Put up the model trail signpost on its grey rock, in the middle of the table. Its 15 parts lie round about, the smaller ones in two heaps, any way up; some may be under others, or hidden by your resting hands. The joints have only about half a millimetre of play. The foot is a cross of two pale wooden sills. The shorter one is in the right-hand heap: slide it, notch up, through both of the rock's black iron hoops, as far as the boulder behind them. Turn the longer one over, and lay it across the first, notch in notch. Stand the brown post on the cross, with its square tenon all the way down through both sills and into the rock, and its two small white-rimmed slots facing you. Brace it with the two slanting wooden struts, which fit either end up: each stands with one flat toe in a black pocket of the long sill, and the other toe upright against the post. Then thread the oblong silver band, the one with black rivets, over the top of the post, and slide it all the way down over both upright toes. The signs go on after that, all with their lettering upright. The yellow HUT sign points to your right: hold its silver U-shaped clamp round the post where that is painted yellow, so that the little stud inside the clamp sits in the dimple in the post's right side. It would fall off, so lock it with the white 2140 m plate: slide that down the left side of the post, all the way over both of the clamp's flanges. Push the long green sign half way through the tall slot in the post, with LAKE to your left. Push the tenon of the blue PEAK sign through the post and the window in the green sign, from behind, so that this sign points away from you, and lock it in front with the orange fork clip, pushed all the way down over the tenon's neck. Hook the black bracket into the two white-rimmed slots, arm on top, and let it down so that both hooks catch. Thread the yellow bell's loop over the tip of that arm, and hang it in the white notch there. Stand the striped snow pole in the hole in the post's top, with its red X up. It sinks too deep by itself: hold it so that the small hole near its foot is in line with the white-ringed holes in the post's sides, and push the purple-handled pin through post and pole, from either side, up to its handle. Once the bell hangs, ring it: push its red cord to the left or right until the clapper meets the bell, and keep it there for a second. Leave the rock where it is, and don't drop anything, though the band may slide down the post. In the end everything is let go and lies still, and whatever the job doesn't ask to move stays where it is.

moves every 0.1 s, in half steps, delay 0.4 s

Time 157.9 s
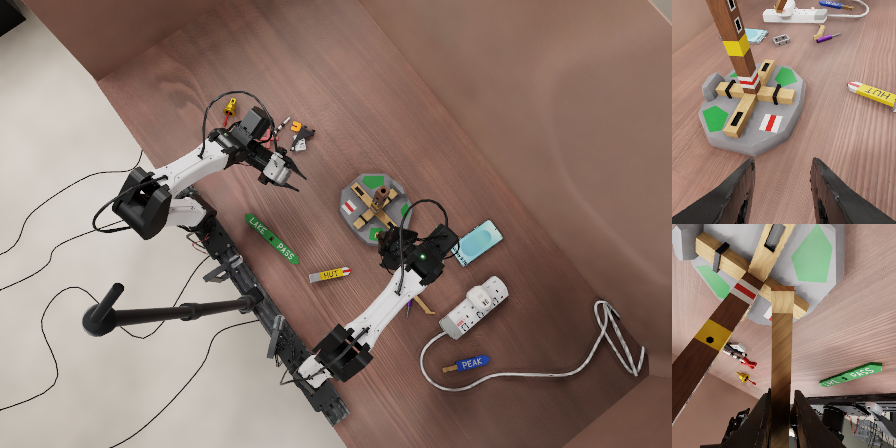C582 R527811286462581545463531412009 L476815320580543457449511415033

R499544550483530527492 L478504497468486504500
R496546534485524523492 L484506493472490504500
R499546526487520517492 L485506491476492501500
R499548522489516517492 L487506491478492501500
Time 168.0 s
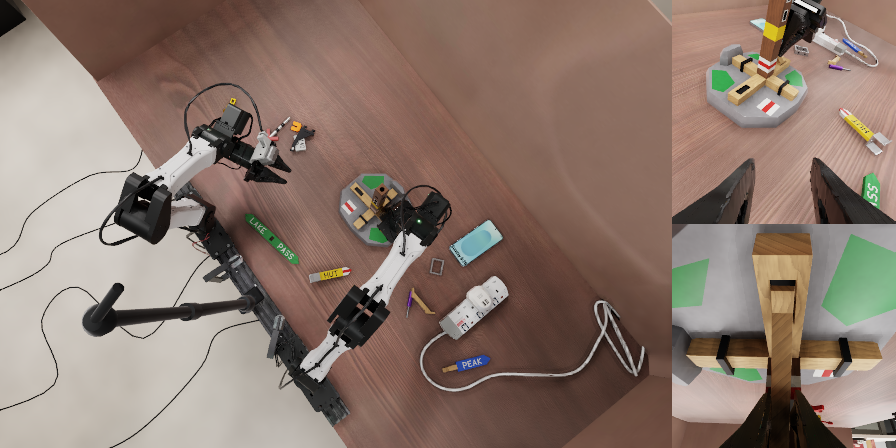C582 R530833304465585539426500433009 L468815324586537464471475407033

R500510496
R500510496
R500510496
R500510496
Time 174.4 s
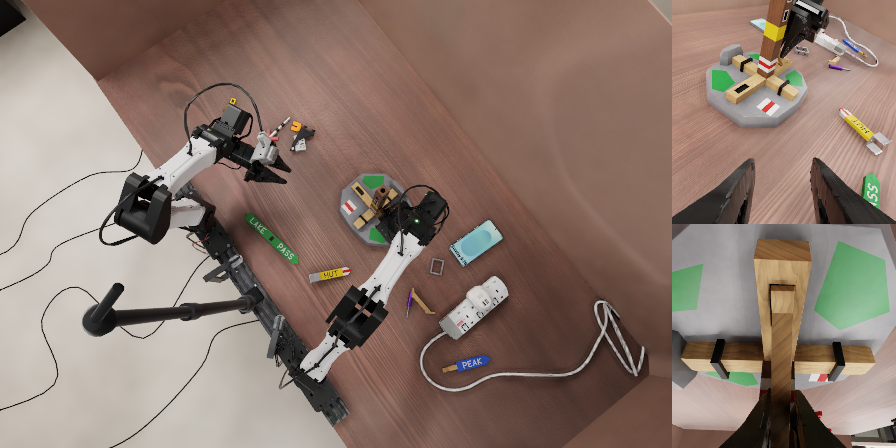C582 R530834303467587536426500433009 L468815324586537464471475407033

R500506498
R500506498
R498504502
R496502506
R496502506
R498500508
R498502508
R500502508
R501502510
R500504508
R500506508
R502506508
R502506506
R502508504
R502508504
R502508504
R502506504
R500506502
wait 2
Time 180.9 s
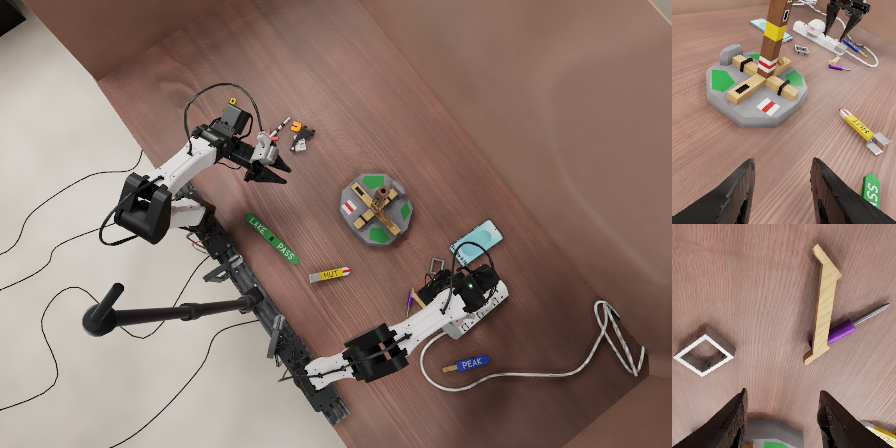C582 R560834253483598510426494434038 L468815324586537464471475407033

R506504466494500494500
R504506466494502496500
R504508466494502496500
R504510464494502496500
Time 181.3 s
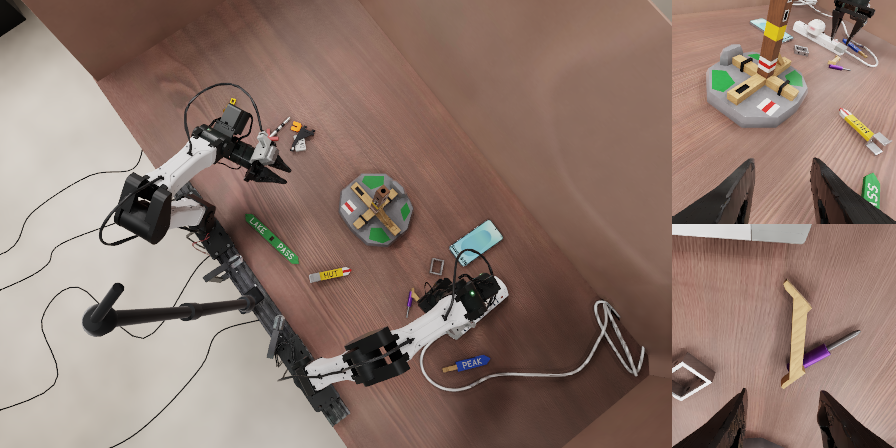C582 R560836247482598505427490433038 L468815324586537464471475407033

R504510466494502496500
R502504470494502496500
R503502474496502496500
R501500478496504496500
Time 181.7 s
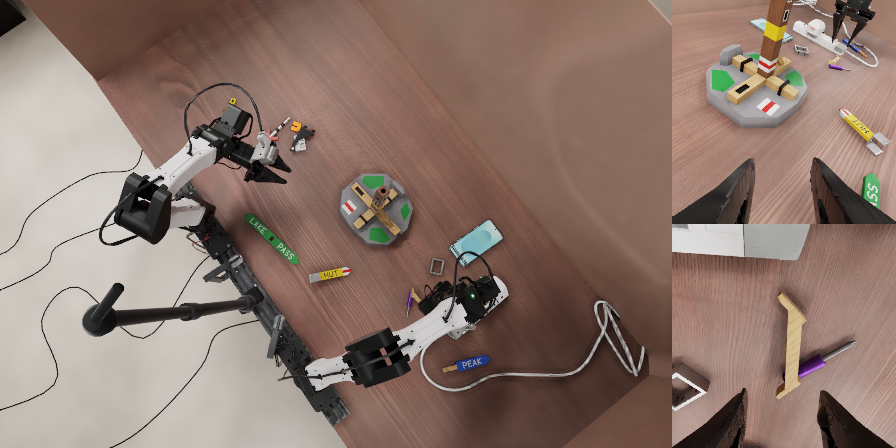C582 R560838245482598504427490432038 L468815324586537464471475407033

R501500478496504496500
R503498478496504496500
R503498478496504496500
R503496482
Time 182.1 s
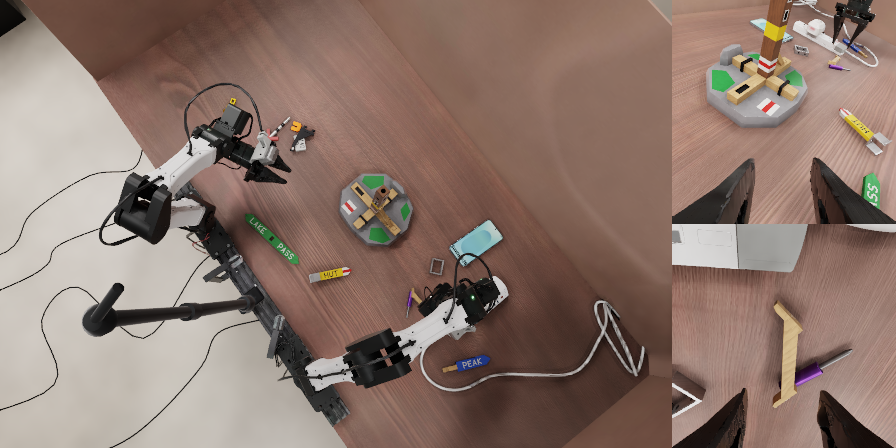C582 R560839244482598503428489432038 L468815324586537464471475407033

R501494490
R502496496
hold
hold
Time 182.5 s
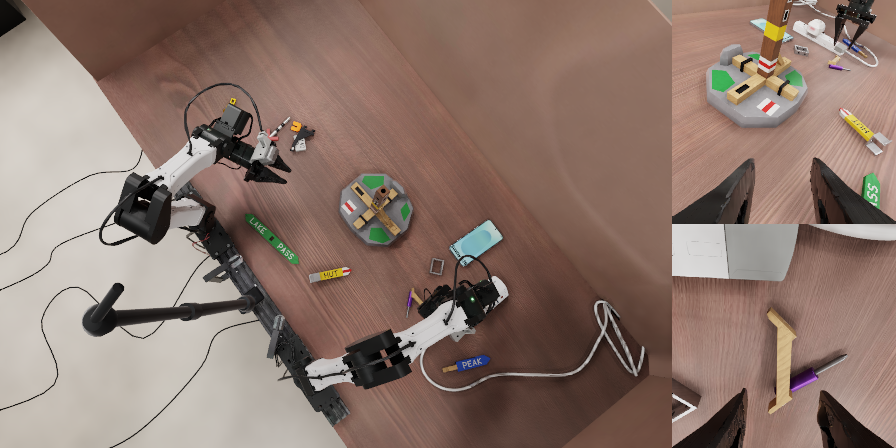C582 R560839242483599502427489433038 L468815324586537464471475407033

hold
R498512498
R498520498
R496524498502500502500
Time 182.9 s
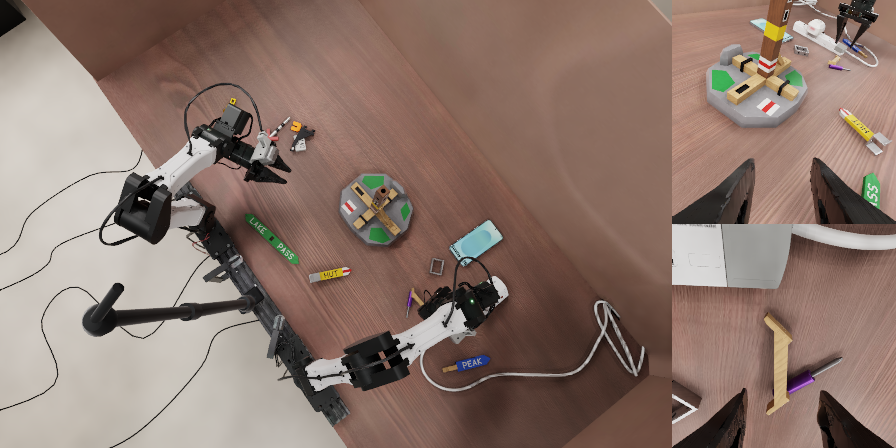C582 R561838241484599501427489433038 L468815324586537464471475407033

R498520498
R498520498
R496522500504500502500
R492522504
R490522507
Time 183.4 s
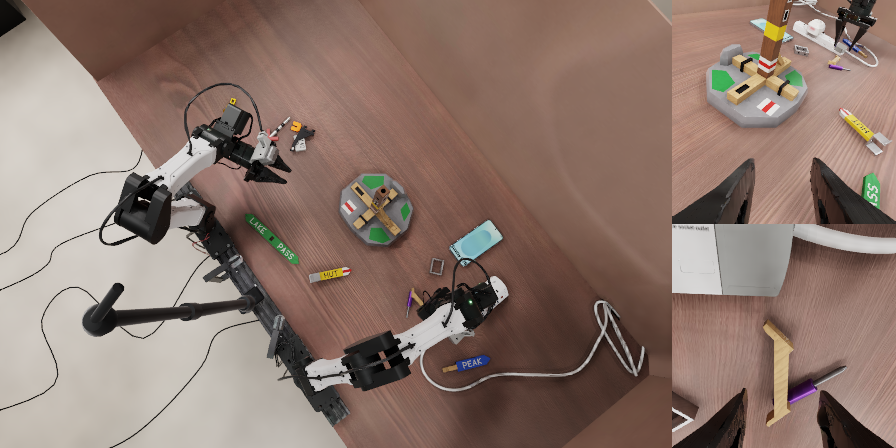C582 R561841241485599502426490433038 L468815324586537464471475407033

R492518508
R492516508
R490516509
R490516509
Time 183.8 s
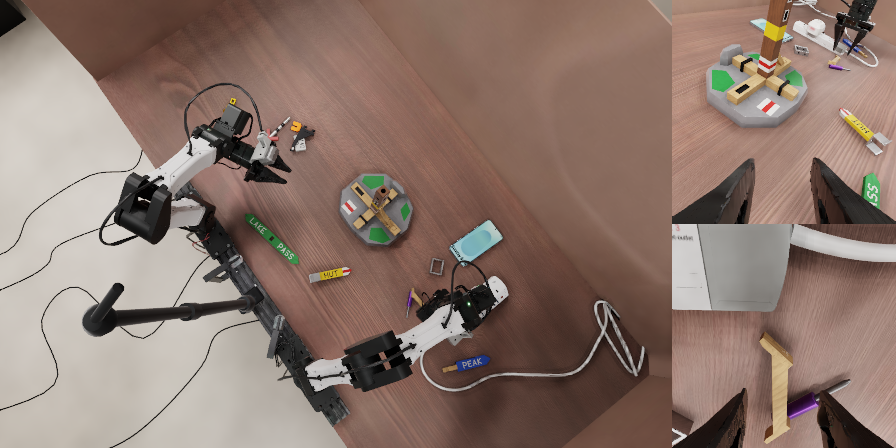C582 R561844240486599502426491434038 L468815324586537464471475407033

R492516508
R492514508
R492514508
R490514509
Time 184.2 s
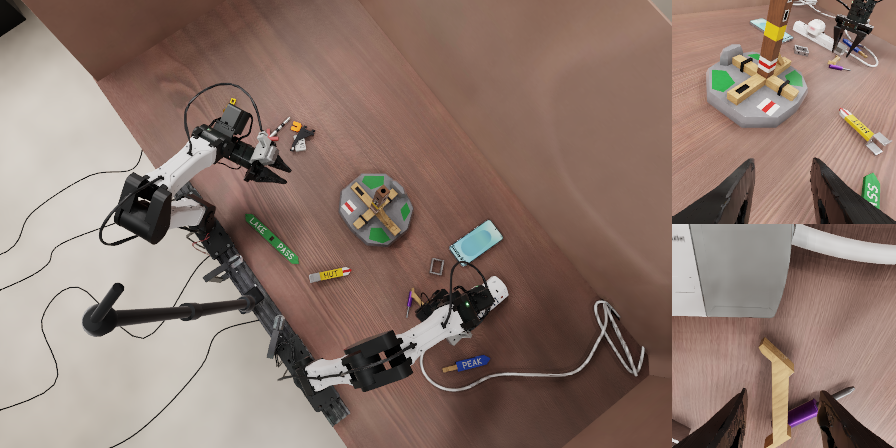C582 R561846240486599502426491434038 L468815324586537464471475407033

R490518509
R490520509
R490522509500498506500
R488522509500498506500
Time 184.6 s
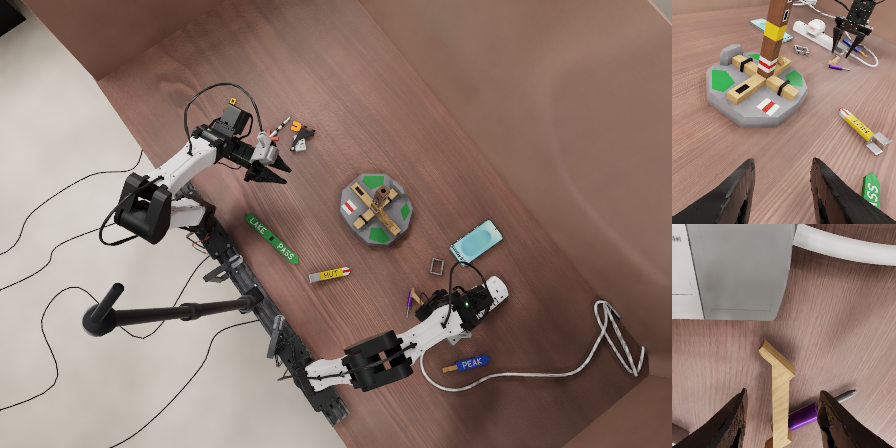C582 R561846240487599503426492434038 L468815324586537464471475407033

R490520509500498506500
R488520509500498506500
R488518509500498506500
R488518509500498508500
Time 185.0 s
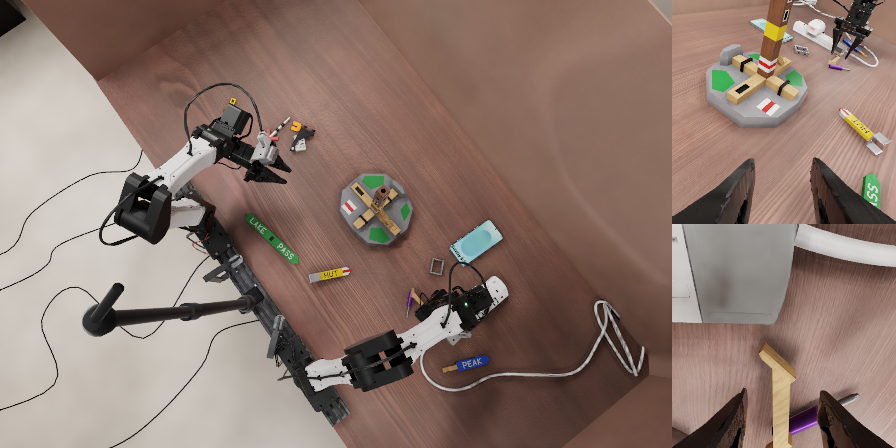C582 R561847240487599503426492433038 L468815324586537464471475407033

R490516509500498508500
R490516509500498506500
R492516508
R492514506
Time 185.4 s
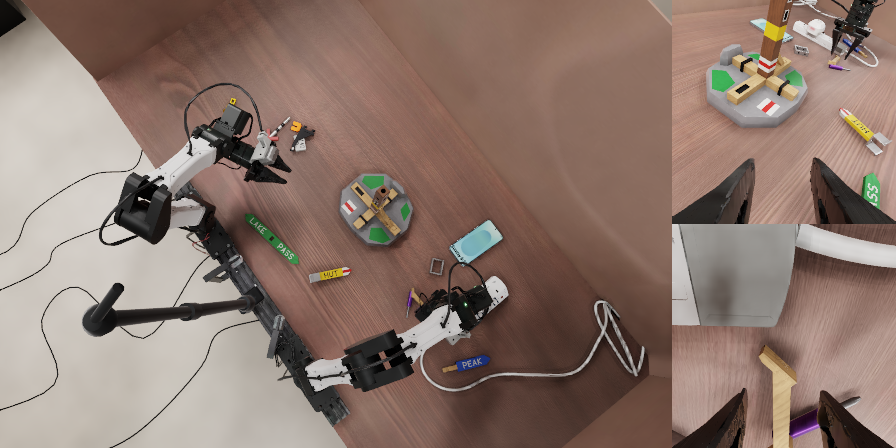C582 R561848240488599503426493433038 L468815324586537464471475407033

R494510504
R496504504
R498500504
R500500504
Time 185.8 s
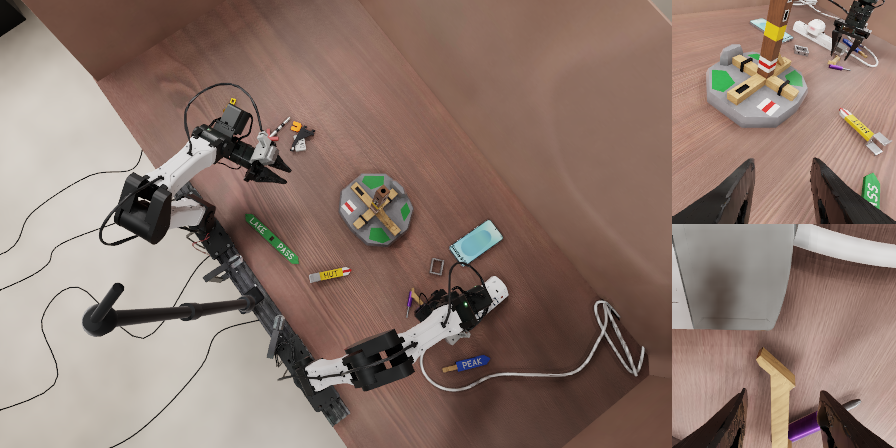C582 R560849240486599503426492434038 L468815324586537464471475407033

hold
hold
hold
hold
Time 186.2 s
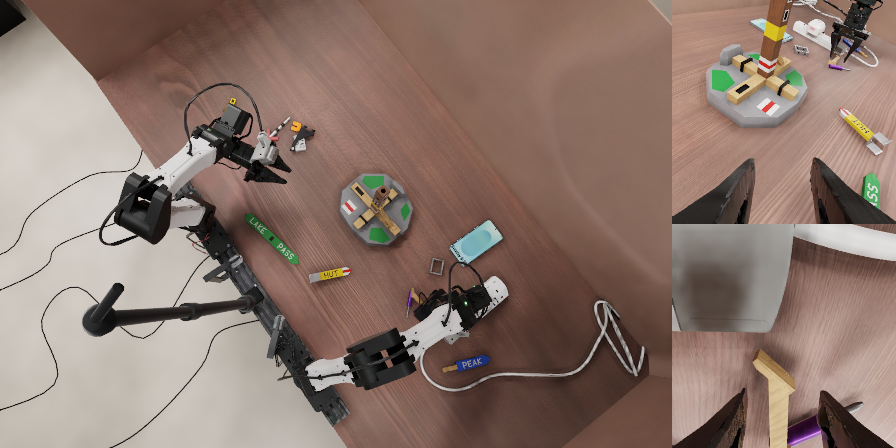C582 R560850240485599503426491433038 L468815324586537464471475407033

R502500500500500500462
R502498500500500500462
R502498500500500500486
R502498502500500500491
R504498502500500500491
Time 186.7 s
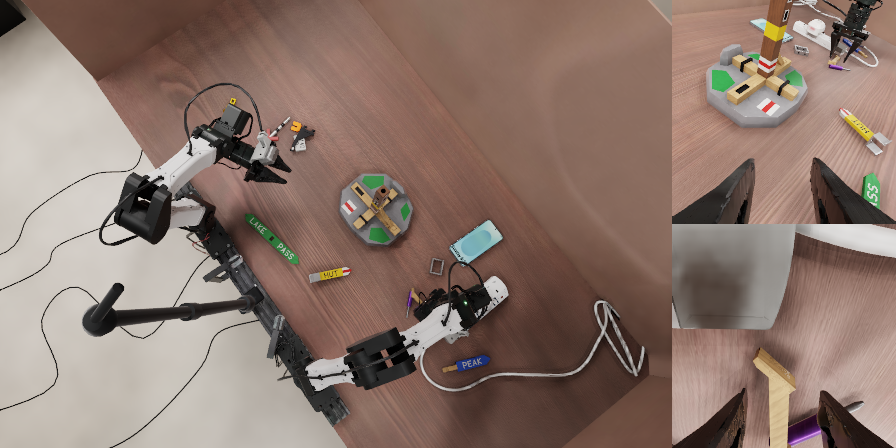C582 R560850240485599503426490433026 L468815324586537464471475407033

R504498502500500498491
hold
hold
hold
hold
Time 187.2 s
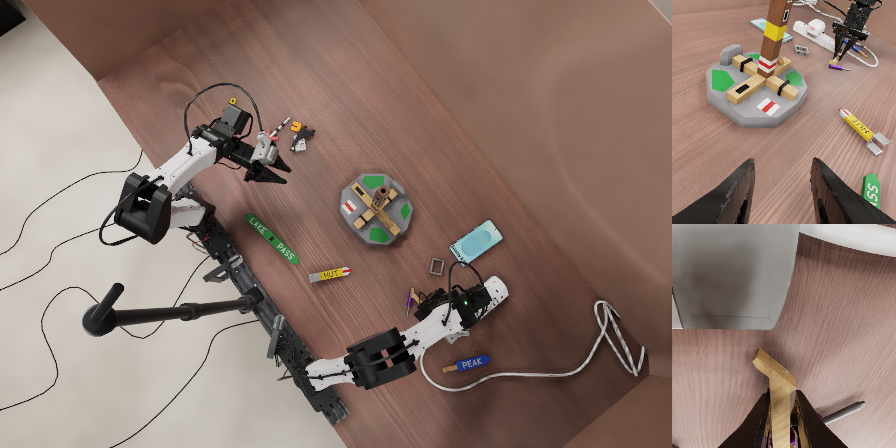C582 R560850241485599503426491433010 L468815324586537464471475407033

R514472507504500492491 L512496497494506504491
R527446515507500486491 L524492495488512507491
R525448513507500486491 L522490499490510505495
R510444507503500490491 L522488493486510509500
R496438504502498496491 L523488485479512513500
R489420513502496492491 L531488480473514518500
R487406521503492488491 L533488478469516522500
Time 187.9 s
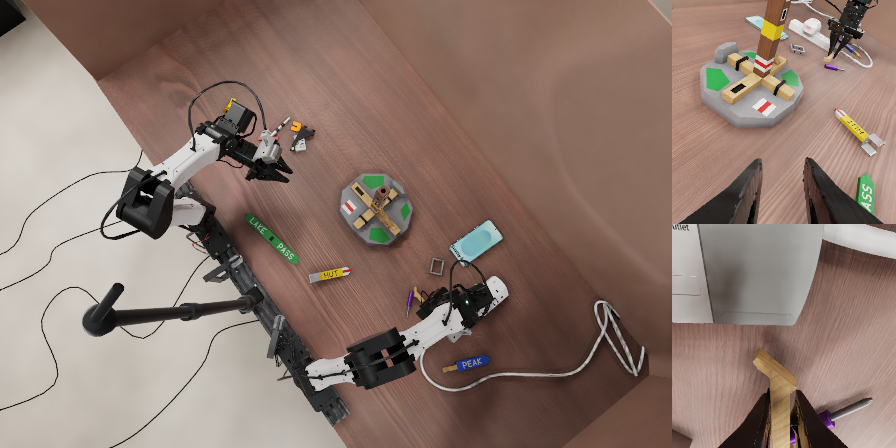C582 R562848242487599504426493433010 L469815324584537460469471409025

R478400533503488484491 L531488476469514522500
R474402540503486482491 L531490480475514519500
R472414538503488482491 L527492482479512517500
R460430536503486484491 L525492483479512519500
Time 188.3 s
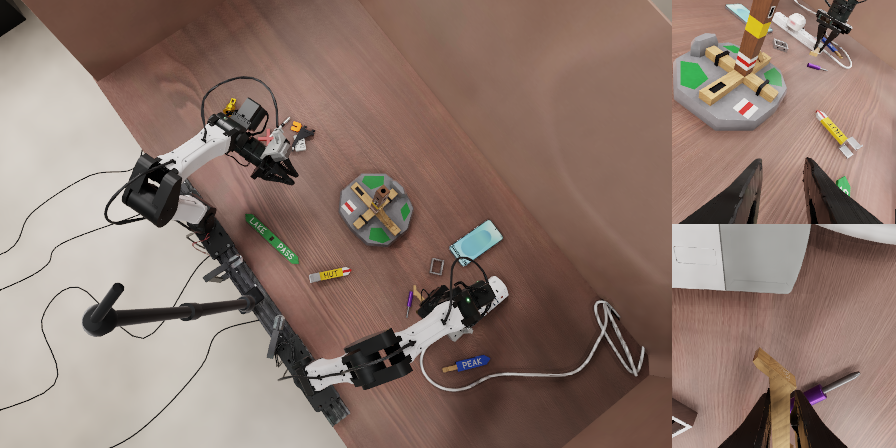C582 R560842243486599503428492432010 L473813321577538449466457417025

R450442537501484484491 L525494481479512519500
R440450535501482486491 L525494479481512519500
R436458538503480488491 L525496479481512521500
R438464536505482488491 L525496479481510521500
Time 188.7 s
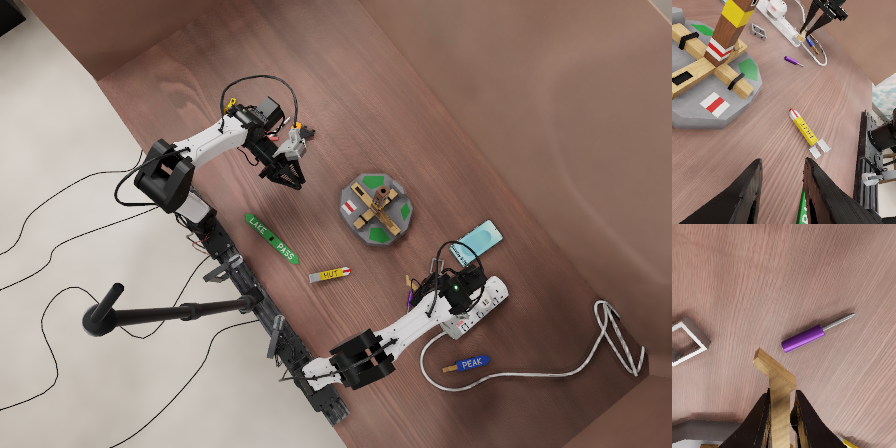C582 R554831251490599504434496425010 L477812317568537437466440427025

R440464539507480486491 L525498479481512521500
R459470522505488488491 L517498483487508517500
R459470522507488486491 L519498483489508515500
R453472527509486485491 L521498479487510519500
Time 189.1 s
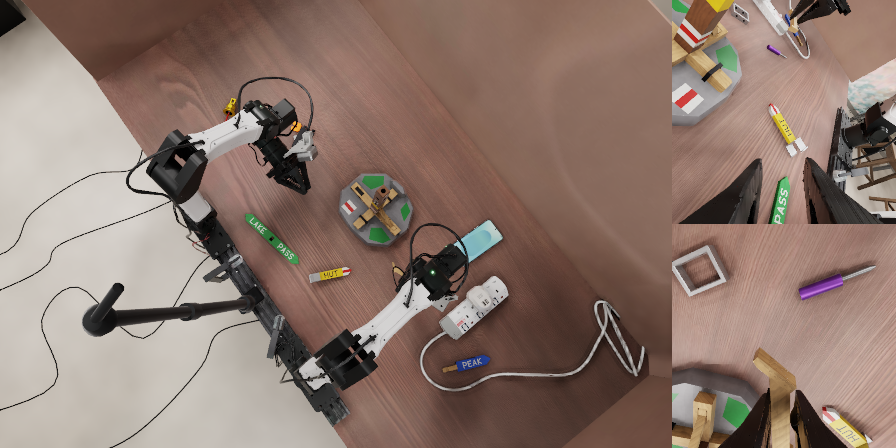C582 R545824260496600506445502416010 L481811314559536428469428438025

R440468537511480485491 L525500475483512523500
R459472520509488487491 L517502483489508517500
R459478518509486487491 L519504477491508515500
R453482525509484483491 L522504469489508517500
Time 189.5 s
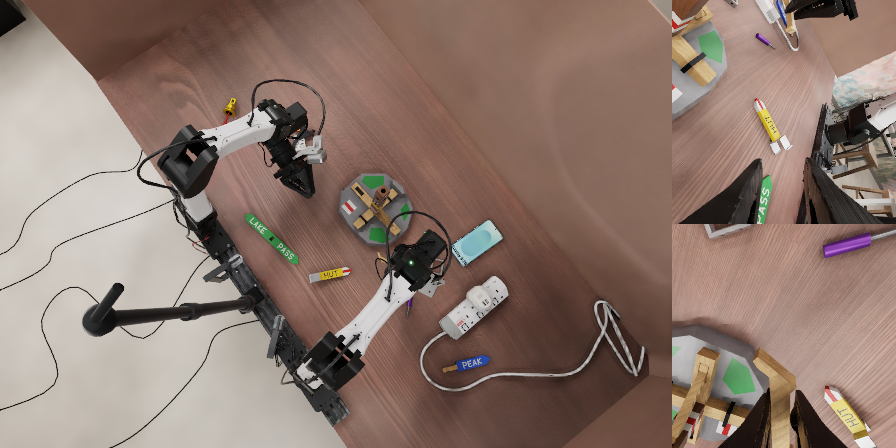C582 R537821268500600510455509411010 L483811310552535422473420446025

R448484529509480483491 L522506465487508519500
R444484531511478481491 L520508463489506517500
R446488531511478479491 L520506463491502513500
R455490521509480481491 L520504467492502508500
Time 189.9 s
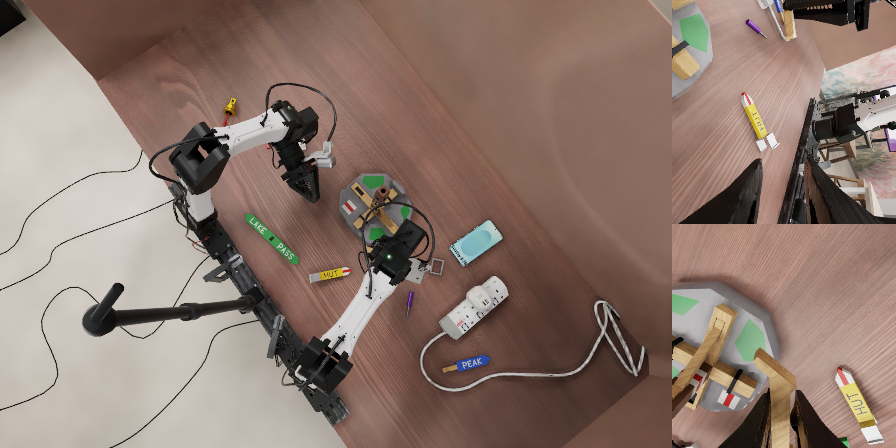C582 R529818275504599516467517407010 L486811307545535418478415452025

R451490519509480481491 L509500477491500511500
R453490519511480479491 L501498486492498508500
R455488517509480481491 L502500492494498504500
R462488508507484484491 L500500492
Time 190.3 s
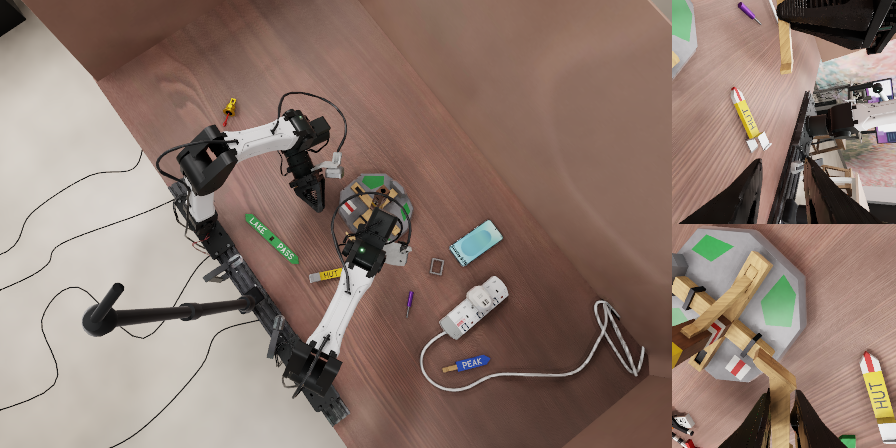C582 R518817284509597524483526405009 L490813301539535415481412456025

R472490504507488484491 L500498492
R476488501507488486491 L500500492
R482488497507490488492 L498500492
R494488494505494490492 L498502494
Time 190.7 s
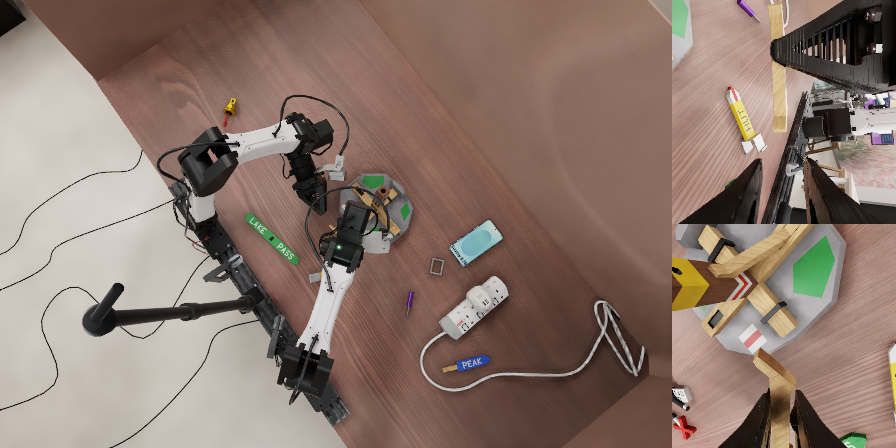C582 R509817290512594531496532405009 L490813300538535414485411457025

R494490492503494490492
R494490492503494490492
R492490494505494490492
R492488494505494490492
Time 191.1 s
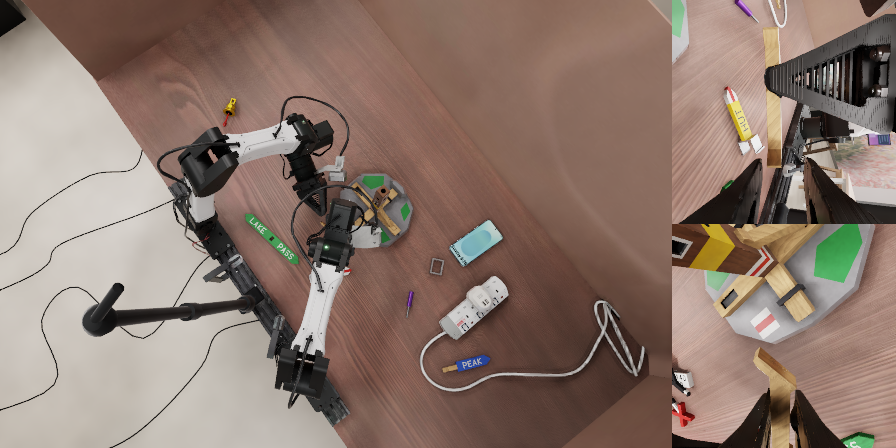C582 R504816293514592535504535406009 L490813299538534414485410459025

R492488494506494492492
R496488492506496492492
R501490488504498492492
R505490486502500494492
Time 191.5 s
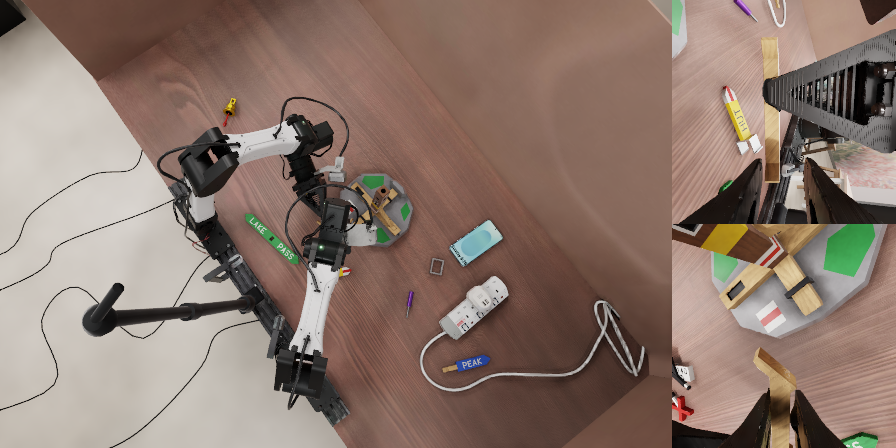C582 R501816294515592537508536407009 L490813299538533414486410459025

R507490488502500494492
R507490488502500494492
R507490488502500494492
R507492490
